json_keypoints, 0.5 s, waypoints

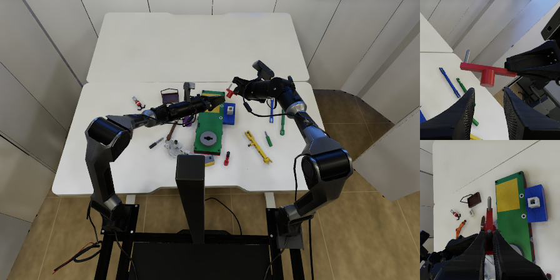R 406 -115 287, 55 48 -68, -9 -78 -62, 5. L 393 -48 250, 42 -90 -6, -64 -35 68, 31. Camera -198 -17 968, 50 0 -87, 3 -100 2
{"right": {"points": [339.9, -172.4, 368.5, 407.2, -104.8, 294.6, 404.9, -124.6, 278.7]}, "left": {"points": [342.7, 60.5, 257.8, 377.1, -56.8, 267.4, 409.4, -39.3, 232.8]}}

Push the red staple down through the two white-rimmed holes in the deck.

{"right": {"points": [354.9, -180.5, 353.4, 423.8, -123.2, 273.0, 415.3, -135.3, 259.6]}}
